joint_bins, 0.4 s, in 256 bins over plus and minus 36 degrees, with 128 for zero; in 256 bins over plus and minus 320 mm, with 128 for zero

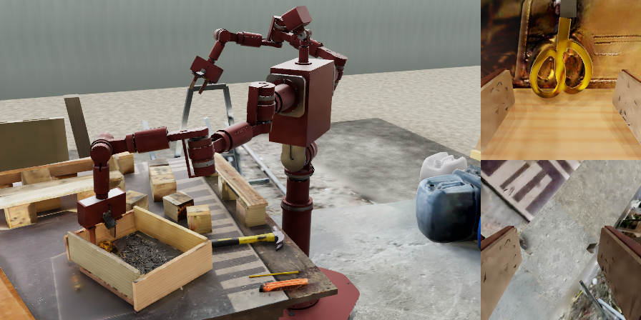R joints 18 83 -3 -53 108 68 -46, 570 -87 323, 32 42 -85, 94 -4 34, 46. L joints -4 5 15 -52 -102 77 -131, 288 892 74, 12 -3 -99, 24 97 0, 62. Base. Camera -736 1911 830, 44 -83 -34, -88 -47 0

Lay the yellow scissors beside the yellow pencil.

128 128 128 128 128 128 128 155 130 129 130 128 126 125 129 214 128 128 128
